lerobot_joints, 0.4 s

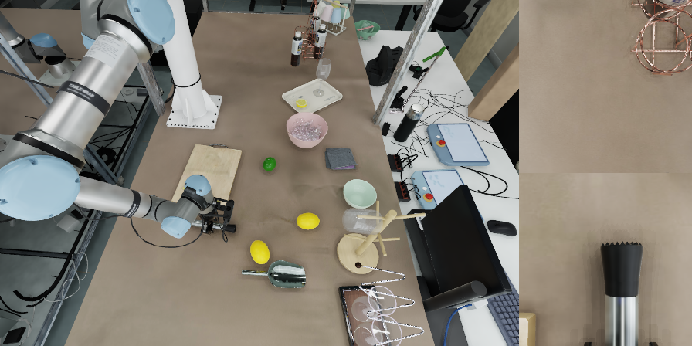R joints 31 -124 99 -23 110 73, 210 -684 19, -1 0 -100, -10 -100 0, 53. L joints -86 -86 -99 -85 -134 -9, 449 804 212, -7 3 -100, 12 -99 -4, 88. Camera 442 -1123 1026, -5 58 -82, 100 7 -1
{"right_j1.pos": 30.6, "right_j2.pos": -123.8, "right_j3.pos": 98.9, "right_j4.pos": -23.3, "right_j5.pos": 110.0, "right_j6.pos": 72.9, "right_grip.pos": 60, "left_j1.pos": -86.0, "left_j2.pos": -85.8, "left_j3.pos": -98.7, "left_j4.pos": -84.5, "left_j5.pos": -133.8, "left_j6.pos": -8.7, "left_grip.pos": 100}

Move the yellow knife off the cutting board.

{"right_j1.pos": 32.7, "right_j2.pos": -128.4, "right_j3.pos": 106.1, "right_j4.pos": -26.4, "right_j5.pos": 111.2, "right_j6.pos": 71.7, "right_grip.pos": 60, "left_j1.pos": -86.0, "left_j2.pos": -85.8, "left_j3.pos": -98.7, "left_j4.pos": -84.5, "left_j5.pos": -133.8, "left_j6.pos": -8.7, "left_grip.pos": 100}
